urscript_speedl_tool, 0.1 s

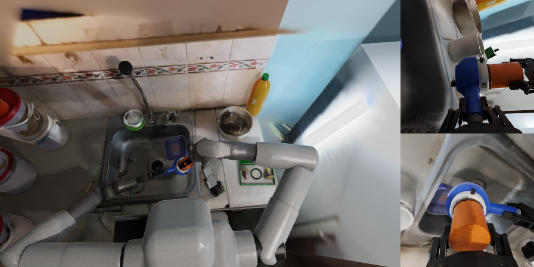R -77 904 303, -34 93 13, -76 -19 -62, 57. L -187 964 281, 88 26 40, 34 -93 -12, 24. Camera 1238, -2 89 45, 100 2 0

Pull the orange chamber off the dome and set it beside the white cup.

speedl(in_tool([-0.001, 0.000, -0.048, 0.00, 0.00, 0.00]), a=5) # right
rq_move(197) # right
speedl(in_tool([-0.010, 0.021, 0.005, -0.08, -0.02, -0.01]), a=5) # left
rq_move(255) # left
